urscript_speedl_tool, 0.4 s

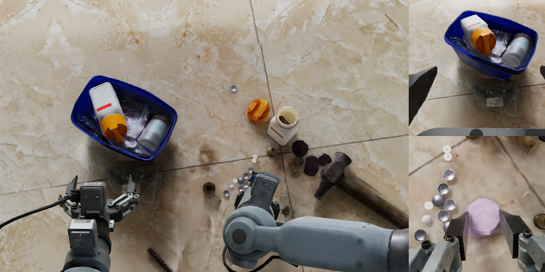R 123 1420 292, 14 90 40, 94 0 -34, 34. L -193 1223 292, -1 59 81, 100 -1 1, 101. Camera 1436, 0 96 29, 100 0 0

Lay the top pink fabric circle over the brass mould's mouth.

speedl(in_tool([0.007, -0.089, -0.116, 0.14, -0.02, -0.35]), a=5) # right
rq_move(184) # right
speedl(in_tool([0.000, 0.000, 0.000, 0.00, 0.00, 0.00]), a=5) # left
rq_move(0) # left
